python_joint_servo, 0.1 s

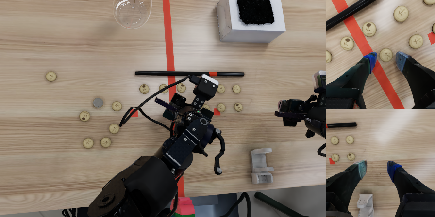R joints -6 40 -10 92 41 -13 -48, 287 -262 93, 49 -3 -87, -6 -100 0, 33. L joints -25 -3 61 55 -31 18 35, 301 -28 12, 43 -23 -87, -48 -88 -1, 33. Camera 151 201 701, 20 -24 -95, -6 -97 23
right.servo_j([-0.105, 0.703, -0.174, 1.602, 0.714, -0.231, -0.830])
right.gripper.move(0.033)
left.servo_j([-0.434, -0.045, 1.064, 0.952, -0.548, 0.309, 0.618])
left.gripper.move(0.033)

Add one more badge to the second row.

left.servo_j([-0.461, -0.083, 1.124, 1.022, -0.602, 0.348, 0.649])
left.gripper.move(0.036)
